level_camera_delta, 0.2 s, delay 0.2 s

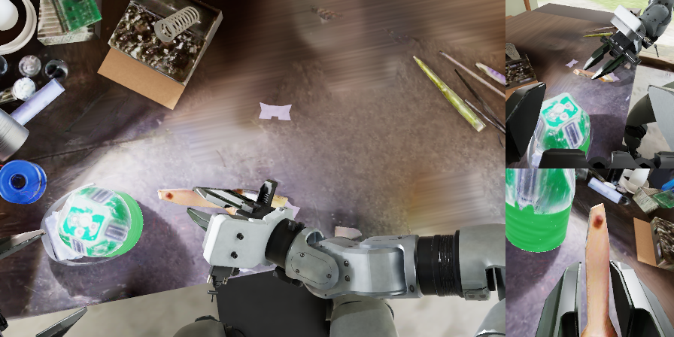R -79 778 37, -83 40 39, 31 -26 91, 19. L -209 677 -39, 85 23 48, 50 -1 -87, 80. Camera 859, -3 100 10, 100 3 0

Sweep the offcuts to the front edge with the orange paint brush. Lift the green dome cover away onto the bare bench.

R539502460499482501481 L500500500500500500501
